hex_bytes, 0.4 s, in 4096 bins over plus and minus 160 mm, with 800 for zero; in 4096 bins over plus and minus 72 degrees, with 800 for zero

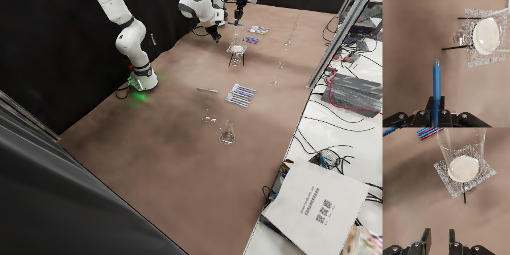R 113 587 1126, 29 86 43, 55 22 -81, 25. L 289 624 1404, -24 89 -39, -49 -46 -74, 9. Camera 840, -7 81 59, 100 8 0

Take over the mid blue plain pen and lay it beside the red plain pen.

55096D8AB7F87174C5B549CE3409229777FB801FFF
